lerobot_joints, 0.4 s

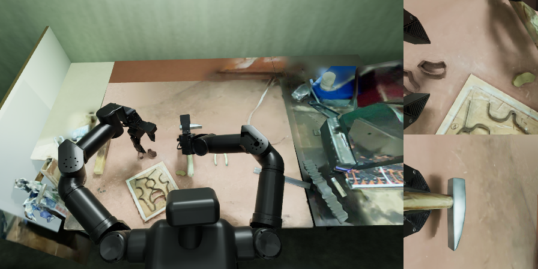R joints 74 -166 -61 -93 -144 -3 -56, 589 43 66, 65 6 -76, 9 -100 0, 26. L joints 72 134 65 -75 25 -7 -79, 518 245 84, -11 -19 -98, -87 50 0, 74. Camera -124 -49 1155, 55 1 -83, -1 -100 -2
{"right_j1.pos": 73.6, "right_j2.pos": -166.3, "right_j3.pos": -61.4, "right_j4.pos": -93.5, "right_j5.pos": -144.4, "right_j6.pos": -3.2, "right_j7.pos": -56.2, "right_grip.pos": 25, "left_j1.pos": 71.8, "left_j2.pos": 134.2, "left_j3.pos": 65.4, "left_j4.pos": -74.7, "left_j5.pos": 25.0, "left_j6.pos": -6.6, "left_j7.pos": -79.3, "left_grip.pos": 71}

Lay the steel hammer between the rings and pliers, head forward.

{"right_j1.pos": 78.6, "right_j2.pos": -166.3, "right_j3.pos": -62.4, "right_j4.pos": -91.4, "right_j5.pos": -140.5, "right_j6.pos": -3.4, "right_j7.pos": -56.2, "right_grip.pos": 0, "left_j1.pos": 71.8, "left_j2.pos": 134.2, "left_j3.pos": 65.4, "left_j4.pos": -74.7, "left_j5.pos": 25.0, "left_j6.pos": -6.6, "left_j7.pos": -79.3, "left_grip.pos": 72}
